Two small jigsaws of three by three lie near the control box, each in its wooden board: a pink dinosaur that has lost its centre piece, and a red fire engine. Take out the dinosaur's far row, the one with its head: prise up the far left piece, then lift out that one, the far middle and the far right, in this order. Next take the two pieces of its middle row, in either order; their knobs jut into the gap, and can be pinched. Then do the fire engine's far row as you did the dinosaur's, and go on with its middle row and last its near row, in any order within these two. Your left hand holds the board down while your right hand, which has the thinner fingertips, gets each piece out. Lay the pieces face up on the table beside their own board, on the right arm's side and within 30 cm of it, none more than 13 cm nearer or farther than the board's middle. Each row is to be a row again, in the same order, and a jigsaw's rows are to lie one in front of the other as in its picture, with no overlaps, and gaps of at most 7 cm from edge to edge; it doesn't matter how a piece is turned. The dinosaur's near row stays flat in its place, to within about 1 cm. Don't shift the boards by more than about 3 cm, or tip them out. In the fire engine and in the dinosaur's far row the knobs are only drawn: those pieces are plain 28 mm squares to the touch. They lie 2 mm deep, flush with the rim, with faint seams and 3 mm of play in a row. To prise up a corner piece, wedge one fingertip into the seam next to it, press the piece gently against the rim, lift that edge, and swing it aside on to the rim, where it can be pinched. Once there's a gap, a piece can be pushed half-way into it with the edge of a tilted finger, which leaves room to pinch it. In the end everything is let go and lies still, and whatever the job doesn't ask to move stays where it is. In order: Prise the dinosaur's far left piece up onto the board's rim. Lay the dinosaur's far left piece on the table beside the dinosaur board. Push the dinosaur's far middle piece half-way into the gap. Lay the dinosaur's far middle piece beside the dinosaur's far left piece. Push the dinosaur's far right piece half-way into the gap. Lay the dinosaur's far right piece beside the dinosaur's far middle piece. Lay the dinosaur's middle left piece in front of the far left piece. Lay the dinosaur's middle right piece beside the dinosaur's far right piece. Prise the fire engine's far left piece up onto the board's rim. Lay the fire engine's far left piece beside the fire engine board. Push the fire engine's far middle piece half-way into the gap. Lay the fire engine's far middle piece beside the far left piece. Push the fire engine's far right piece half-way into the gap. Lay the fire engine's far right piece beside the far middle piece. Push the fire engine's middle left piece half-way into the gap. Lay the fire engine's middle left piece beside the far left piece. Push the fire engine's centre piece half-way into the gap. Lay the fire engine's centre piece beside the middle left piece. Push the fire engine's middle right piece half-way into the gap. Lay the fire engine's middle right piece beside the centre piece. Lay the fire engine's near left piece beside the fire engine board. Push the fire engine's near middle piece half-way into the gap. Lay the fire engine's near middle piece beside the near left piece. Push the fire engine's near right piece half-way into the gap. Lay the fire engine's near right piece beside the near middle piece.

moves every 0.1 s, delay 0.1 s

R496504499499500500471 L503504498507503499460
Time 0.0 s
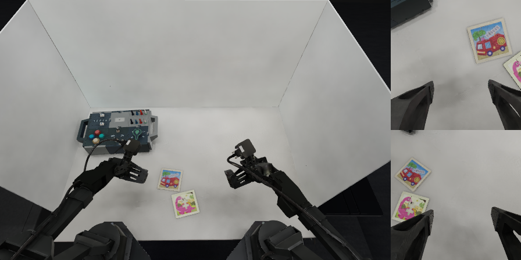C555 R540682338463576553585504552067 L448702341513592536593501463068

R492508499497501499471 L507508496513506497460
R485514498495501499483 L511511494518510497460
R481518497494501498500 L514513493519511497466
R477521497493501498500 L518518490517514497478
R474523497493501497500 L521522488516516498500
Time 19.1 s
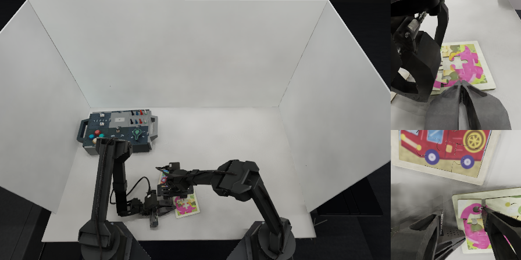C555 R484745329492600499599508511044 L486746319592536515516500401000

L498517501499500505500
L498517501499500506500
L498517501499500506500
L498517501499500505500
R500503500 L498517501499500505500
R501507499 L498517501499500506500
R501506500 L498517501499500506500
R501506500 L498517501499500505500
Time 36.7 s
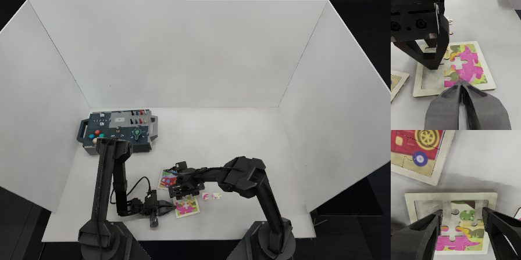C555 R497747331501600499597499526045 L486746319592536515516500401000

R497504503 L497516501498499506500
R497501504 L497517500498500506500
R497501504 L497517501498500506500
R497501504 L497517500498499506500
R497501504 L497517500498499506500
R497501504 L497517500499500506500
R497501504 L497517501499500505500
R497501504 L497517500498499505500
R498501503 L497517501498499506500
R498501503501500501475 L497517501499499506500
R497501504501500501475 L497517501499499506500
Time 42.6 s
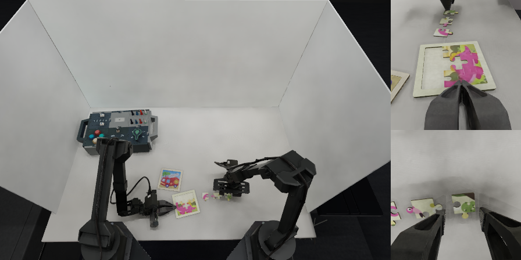C555 R543744332500600499599500487038 L486746319592536515516500401000

R464496496501518500480 L497517500498499506500
R463497497501519501480 L497517500498499506500
R464499496500519500489 L497517500498499506500
R464499496500519500500 L497517500498499506500
R463499496500519500500 L497517500498499506500
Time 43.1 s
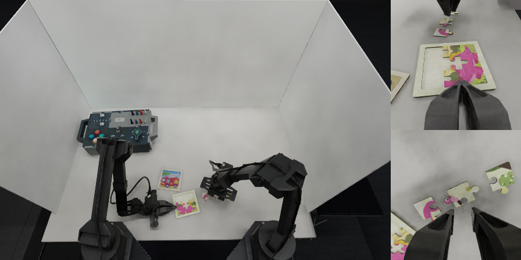C555 R529743329500600500590500457019 L486746319592536515516500401000

R463499495501519500500 L497517500498499506500
R463500495501519500500 L497517500498499506500
R463499495500519501500 L497517500498499506500
R464499495500519501500 L497517500498499506500
R464499496500519500500 L497517500498499506500
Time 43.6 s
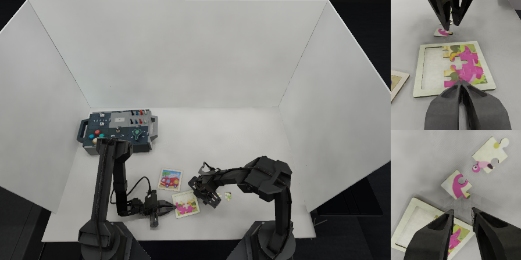C555 R514743326500600500571500430019 L486746319592536515516500401000

R475498497500512500500 L497517500498499506500
R478499497500509500500 L497517500498499506500
R479499498500511500500 L497517500498499506500
R478499497500511500500 L497517500498499506500
R482499497500508500500 L497517500498500506500
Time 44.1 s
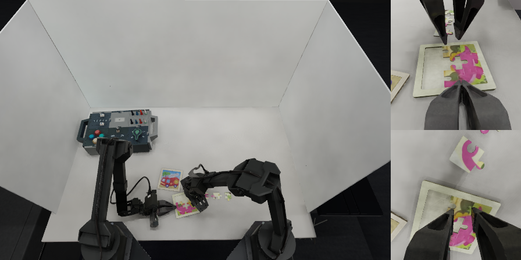C555 R504744324501600499554499416019 L486746319592536515516500401000

R485500498501508501500 L497517500498500506500
R488502499501508501500 L497517500498499506500
R488502499500508500500 L497517500498499506500
R488501499500508500500 L497517500498499506500
R489500499500506500500 L497517500498499506500
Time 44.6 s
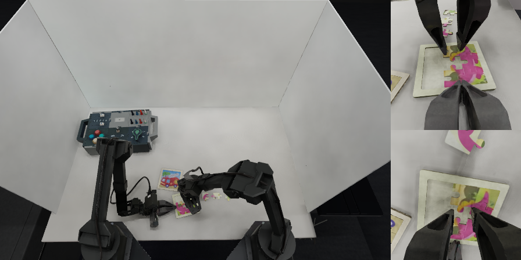C555 R499745323501600499542499409019 L486746319592536515516500401000

R489500499501511501500 L497517500498499506500
R490501498501516501500 L497517500498499506500
R492500499500511501500 L497517500498499506500
R494499499500504500500 L497517500498500505500
R495498500 L497517500498499506500
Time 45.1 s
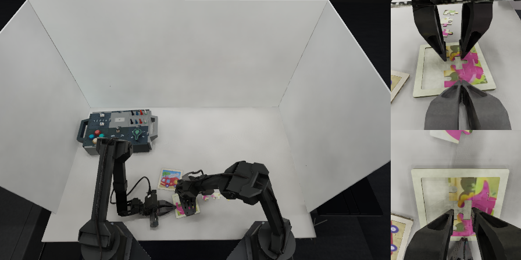C555 R497746323500600499527499404019 L486746319592536515516500401000

R496498500 L497517501498499506500
R496498500 L497517501498499506500
R496498500 L497517500498499506500
R497498500 L497517500498499506500
L497517500498499506500
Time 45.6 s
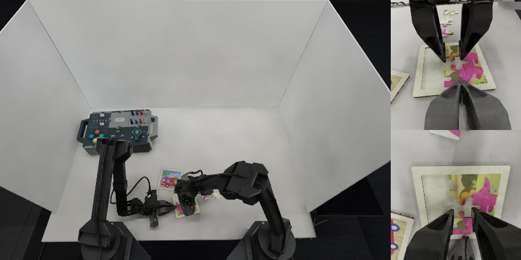C555 R496746323501600499526499403019 L486746319592536515516500401000

L497517500498499506500
L497517500498499506500
L497517500498499506500
R500503500 L497517500498499506500
R499506501 L497517500498499506500
R499506501 L497517500498499506500
R499507501 L497517500498499506500
R499507501 L496517500498500506500
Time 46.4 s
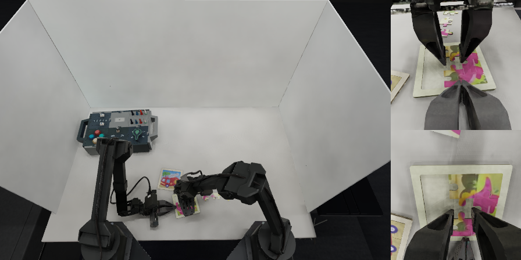C555 R496747323501600499526499403019 L486746319592536515516500401000

R500505501 L496517500498500506500
R500502501 L497517500498499506500
L497517500498499506500
L497517500498499505500
L497517500498499505500
L497517501498499506500
L497517501498499506500
L497517500499500506500
R500501500500500500482 L497517500498500506500
R500501500500500500482 L497517500498500506500
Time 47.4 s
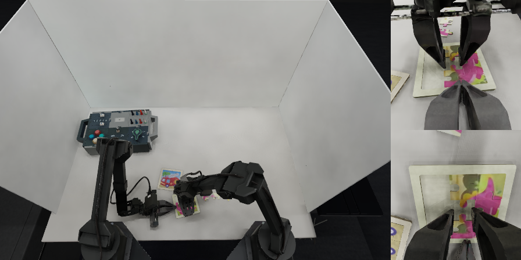C555 R495748323501600499526499404013 L486746319592536515516500401000

R501502501500500500493 L497517500498500506500
R501502501500501500495 L497517500498499506500
R501502500500501500495 L497517500499499506500
R501501500500500500495 L496517501498499506500
R500498502 L496517500498499506500
R499496504 L497517501498499506500
R499490504 L497517500498499505500
R498484504 L496517501498499505500
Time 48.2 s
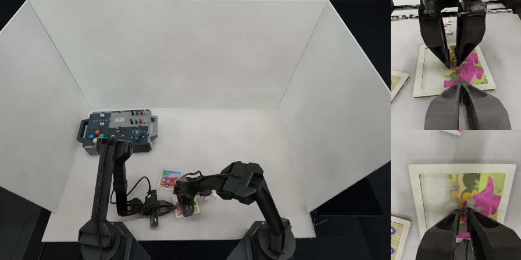C555 R495748323501600499527499404006 L486746319592536515516500401000

R505482503500502501495 L497517500498500506500
R511481502501503502495 L497517501498499506500
R525486499501506502495 L497517501499500506500
R537491496500508501495 L497517500498500506500
R529494498500506501495 L497517500498499506500
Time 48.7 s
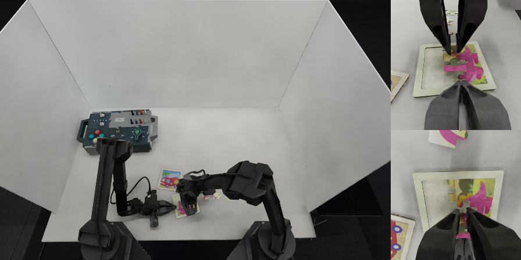C555 R500744323500600499523499403006 L486746319592536515516500401000

R531495497500507500495 L497517500498500506500
R537496495500507500495 L497517500498500506500
R537497494500507500495 L497517500498500506500
R539498495500508500495 L497517500499499506500
R538500494500508500495 L497517500499499506500
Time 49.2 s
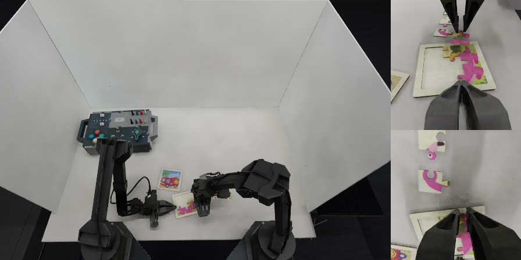C555 R512743322500600499514499401006 L486746319592536515516500401000

R537501494500507500495 L496517500498499506500
R526500495500505500495 L496517501498499506500
R522502495500504500495 L496517500498499506500
R520504495500504500495 L496517501498499505500
R520505496500504499495 L496517500498499506500
